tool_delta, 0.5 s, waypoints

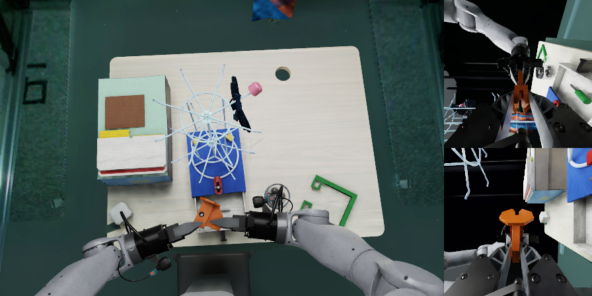R -19 997 49, -100 0 6, 0 100 -3, 10. L -59 997 50, 93 1 36, 0 100 -3, 23. Camera 1163, 0 97 23, 100 0 0

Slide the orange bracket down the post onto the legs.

R504501499497501496490 L500500488500500500511
